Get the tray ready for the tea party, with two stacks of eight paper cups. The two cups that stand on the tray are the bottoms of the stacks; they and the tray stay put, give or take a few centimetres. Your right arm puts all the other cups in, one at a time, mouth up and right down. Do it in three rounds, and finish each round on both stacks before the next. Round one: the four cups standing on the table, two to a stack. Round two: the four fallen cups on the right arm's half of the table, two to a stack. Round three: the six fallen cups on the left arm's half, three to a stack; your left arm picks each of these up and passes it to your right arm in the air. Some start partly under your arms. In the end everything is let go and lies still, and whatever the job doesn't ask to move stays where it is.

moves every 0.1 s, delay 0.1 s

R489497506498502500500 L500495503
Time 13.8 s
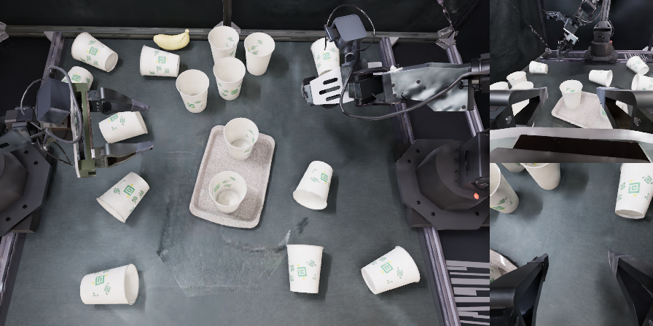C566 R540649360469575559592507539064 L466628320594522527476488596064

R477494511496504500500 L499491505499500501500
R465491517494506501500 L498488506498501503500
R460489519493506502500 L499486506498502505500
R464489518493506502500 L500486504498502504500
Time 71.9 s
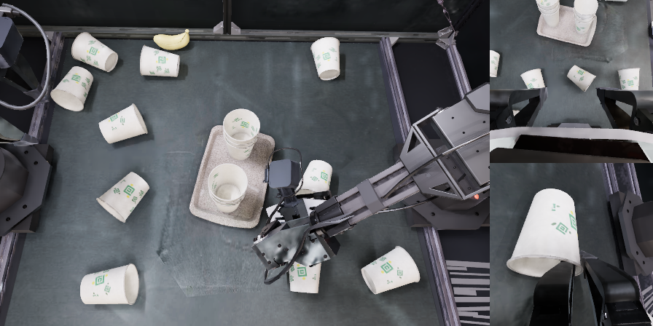C566 R546665308556552565573432491004 L432611311547588503499498600063

R488464500492500505497
R481464501487500506497
R475468501483500507497
R472472502481499508497
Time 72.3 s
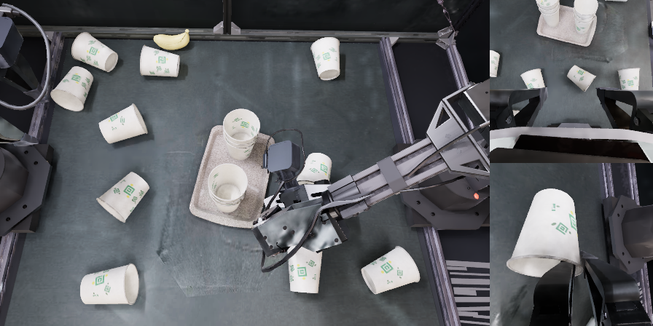C566 R542654308553563557576435501004 L432611311547588503499498600063

R471473501479499508497
R472473500479498509497
R472473500479498509497
R472471501479498510497
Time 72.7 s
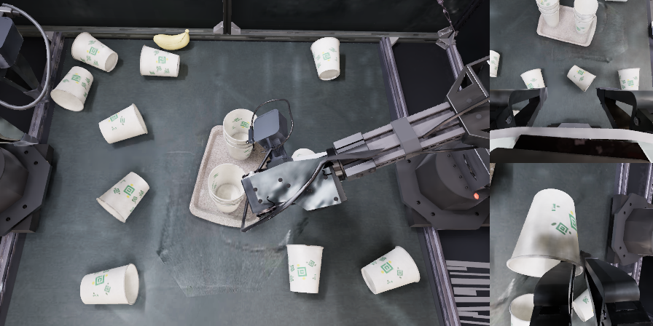C566 R534645308547579539580443519004 L432611311547588503499498600063

R474471501478497509497
R475471501479497510497
R476470501479497510497
R476470501479497511497
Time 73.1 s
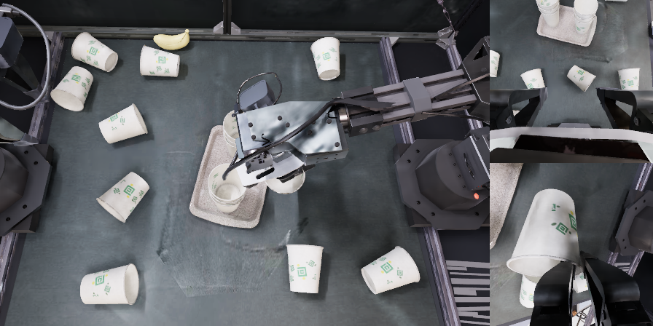C566 R526636309539590518583457534004 L432611311547588503499498600063

R476470501479498511497
R475472501479497511497
R475473500478497511497
R473479499478496511497
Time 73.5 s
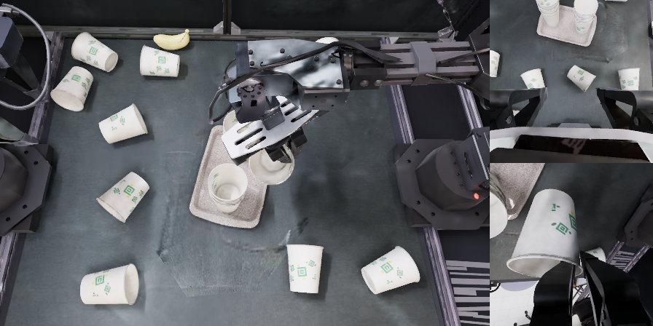C566 R519627309529595495586476546004 L432611311547588503499498600063

R472486500479497510497
R471496499480496508497
R472504499483497506497
R475506499486497505497
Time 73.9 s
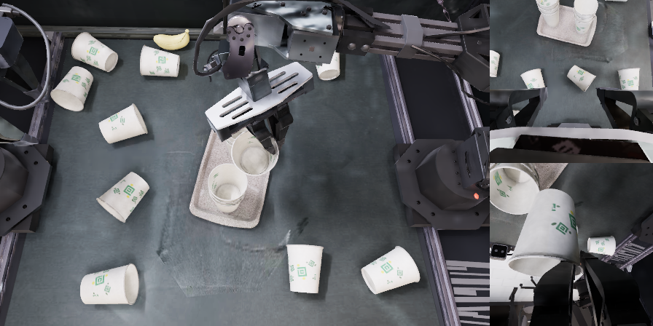C566 R511624309522594473585495552004 L432611311547588503499498600063

R482505498490498504497
R485504497492498504497
R485504495492497505497
R485505495492497505497
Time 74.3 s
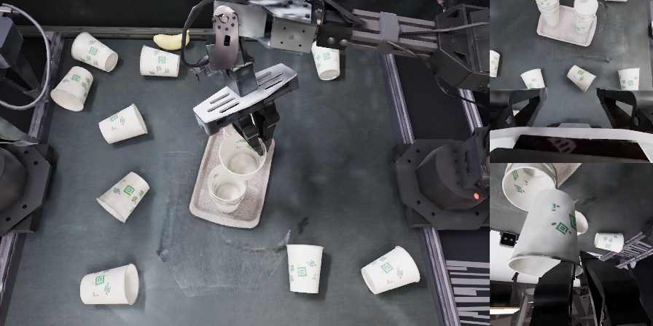C566 R507626308520591463584503554004 L432611311547588503499498600063

R485505496493497504497
R486503496493498504497
R486504496493498505497
R487503497494498504497
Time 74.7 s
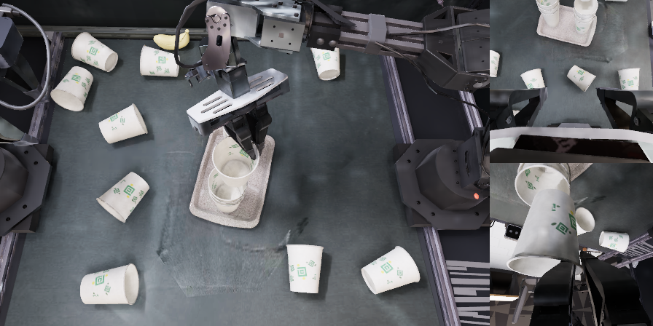C566 R505627307519589458583508555004 L432611311547588503499498600063

R490502498496499503497
R492501498498499503497
R493501498498499503497
R494500498498499503497
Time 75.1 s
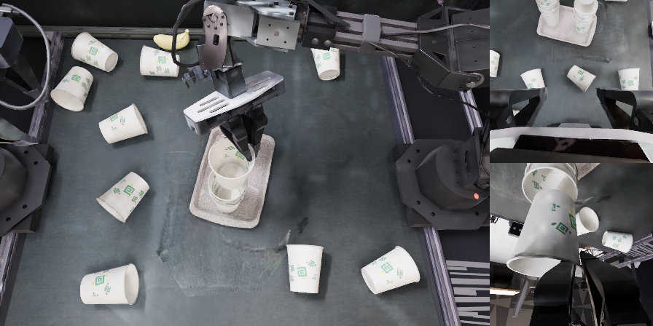C566 R504627307518588456583511555004 L432611311547588503499498600063

R494500499
R495500499
R496501499
R497499499
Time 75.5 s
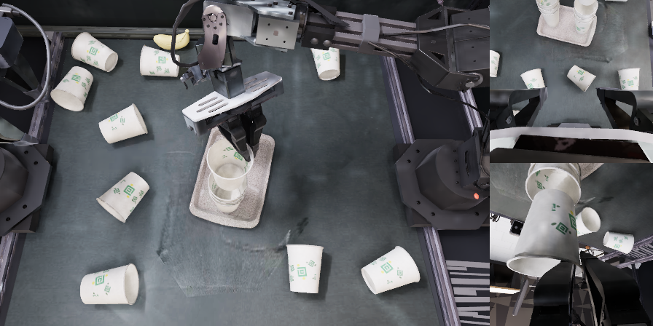C566 R503627307517587455583512555004 L432611311547588503499498600063

R498499500
hold
hold
hold
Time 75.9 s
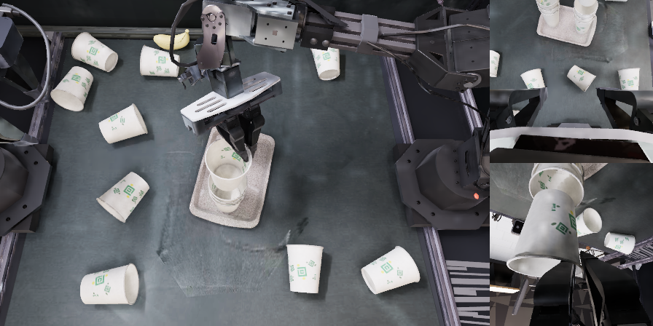C566 R502627307517587454582513555004 L432611311547588503499498600063

hold
R500507500500500498497
R501515499500499496497
R502521499500500496497
R503524498500500497497
R504526498
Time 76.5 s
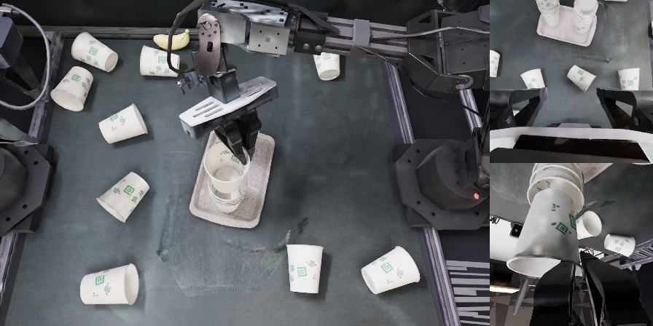C566 R502633307518587454583512555004 L432611311547588503499498600063

R504526498
R504524498
R503523499
R503521499
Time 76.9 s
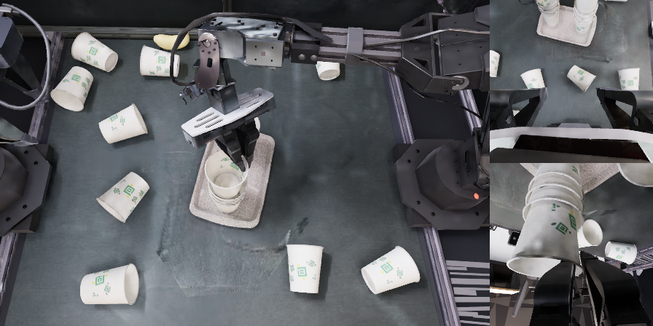C566 R502640307519587454583511555004 L432611311547588503499498600063

R504519498
R503515498500499499497
R504513498
R503509499
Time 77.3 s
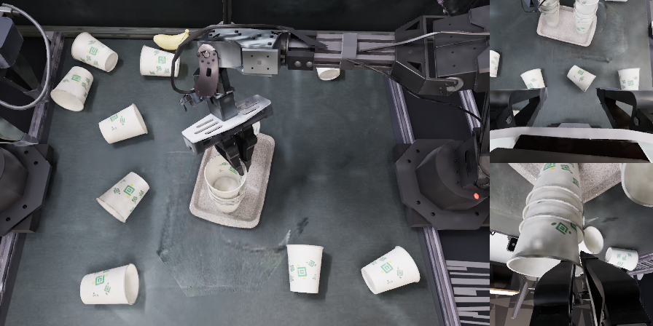C566 R501644307518587454582512555004 L432611311547588503499498600063

R504506498
R505505499501500499523
R505504498501500499523
R505503498501500499516
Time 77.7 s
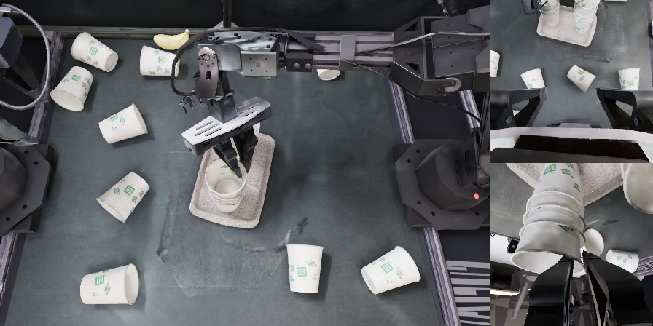C566 R501646307518587454583512555023 L432611311547588503499498600063

R505501498
R503499499
R502498500
R501498498
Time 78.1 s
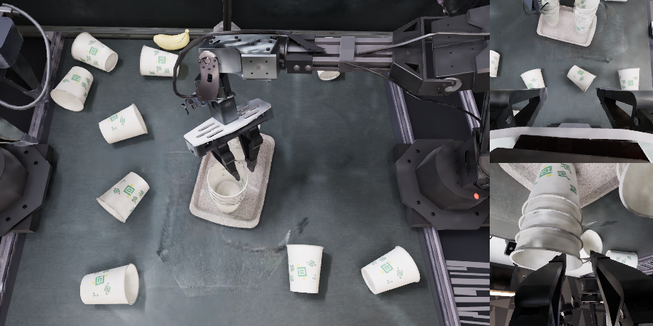C566 R502646307519587454583511555025 L432611311547588503499498600063

R499490499
R497482499500500502500
R499470498499500503500
R501460497499501504500
